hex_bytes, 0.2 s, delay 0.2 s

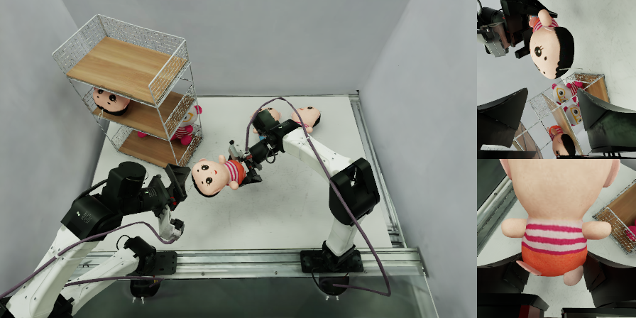R -8 790 409, -80 49 -34, -46 -14 88, 77. L -157 676 320, 68 61 41, -52 80 -30, 86. Camera 968, 0 86 51, 100 0 0

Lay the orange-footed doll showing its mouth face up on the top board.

81E7FE80280F82D80792F7CF8298FC82984A7E3000
